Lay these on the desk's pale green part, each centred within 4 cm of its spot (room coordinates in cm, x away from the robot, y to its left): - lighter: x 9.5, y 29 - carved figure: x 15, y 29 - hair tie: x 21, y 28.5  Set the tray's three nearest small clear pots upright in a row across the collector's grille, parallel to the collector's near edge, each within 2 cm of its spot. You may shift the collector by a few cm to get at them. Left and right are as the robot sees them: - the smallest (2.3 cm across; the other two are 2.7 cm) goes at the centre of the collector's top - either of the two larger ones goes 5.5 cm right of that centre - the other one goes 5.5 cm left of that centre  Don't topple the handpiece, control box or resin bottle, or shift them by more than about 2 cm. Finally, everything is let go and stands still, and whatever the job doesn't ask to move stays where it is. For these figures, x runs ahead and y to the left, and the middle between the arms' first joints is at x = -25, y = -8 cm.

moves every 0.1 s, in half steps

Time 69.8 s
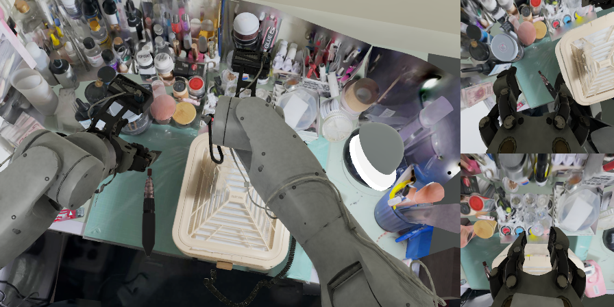C573 R513743347506590543599501485044e548672254 L461724327526586544586501448070e391675242

R497514496
R493514495
R493514497
R495516497
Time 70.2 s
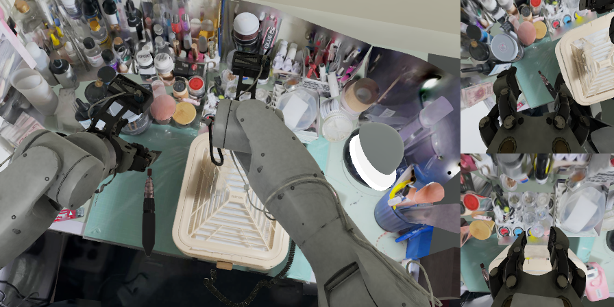C573 R513745347506590543599501485044e547672253 L461724327526586544586501448070e391675242

R495516497
R495514497498498502500
R496514499
R498514500
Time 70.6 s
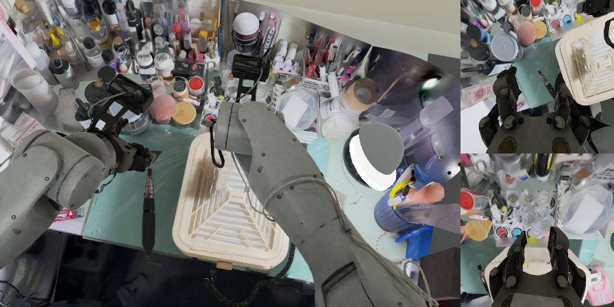C573 R513748347505591542599501485044e546672253 L461724327526586544586501448070e391675242

R498514498
R493510497
R496508499
R496510499
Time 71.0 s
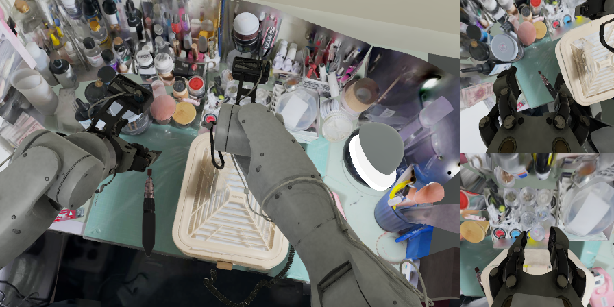C573 R513750347505591542599501485044e545672253 L461724327526586544586501448070e391675242

R498508498
R496508499
R496508499
R496508499
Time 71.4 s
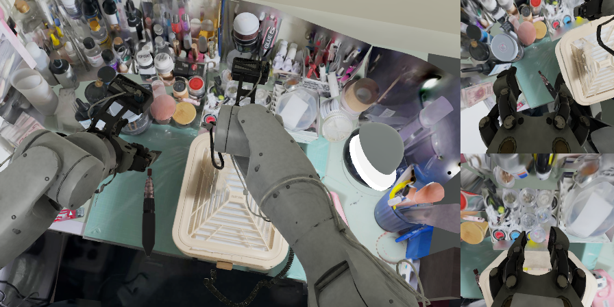C573 R512751347505590543599501486044e544672253 L461724327526586544586501448070e391675242

R500500500
R500500500500500500500
hold
hold
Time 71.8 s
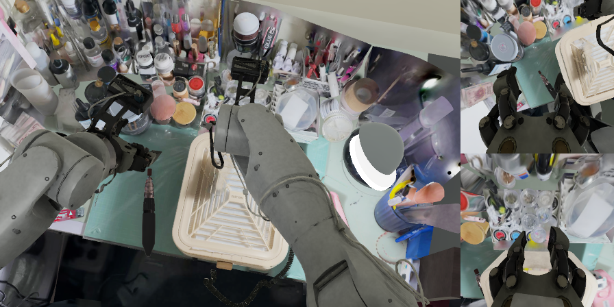C573 R512751348505590543599502486044e543672253 L461724327526586544586501448070e391675242

R500500500500500500466
R500500500500500500466
R500500498500500500478
R500500500500500500485
